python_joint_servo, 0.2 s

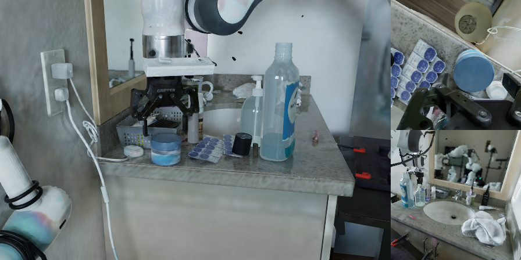R joints 17 38 22 -87 -16 122 93, 581 402 64, 0 0 -100, 77 63 0, 87. Camera 248 1118 315, 33 -90 -29, -94 -35 0
arm.servo_j([0.298, 0.664, 0.390, -1.515, -0.286, 2.125, 1.629])
arm.gripper.move(0.087)

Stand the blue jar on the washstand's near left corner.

arm.servo_j([0.301, 0.683, 0.383, -1.538, -0.296, 2.165, 1.635])
arm.gripper.move(0.088)
